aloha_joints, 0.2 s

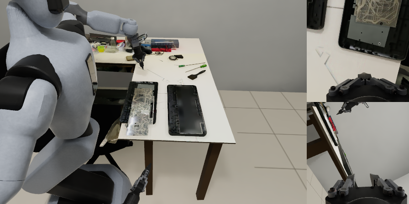R joints -71 35 -13 84 -61 43 51, 302 -135 47, 45 88 15, 28 -29 92, 34. L joints 153 -23 -106 -100 4 -4 59, 279 614 97, 23 3 -97, -96 -13 -23, 0. Camera 300 -619 775, 3 78 -62, 100 -4 0
[2.671, -0.399, -1.855, -1.744, 0.069, -0.068, 1.030, 0.00, -1.246, 0.605, -0.229, 1.472, -1.069, 0.749, 0.896, 0.38]

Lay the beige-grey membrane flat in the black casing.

[2.631, -0.362, -1.748, -1.744, 0.138, -0.043, 0.982, 0.00, -1.217, 0.595, -0.256, 1.452, -1.250, 0.715, 0.976, 0.37]
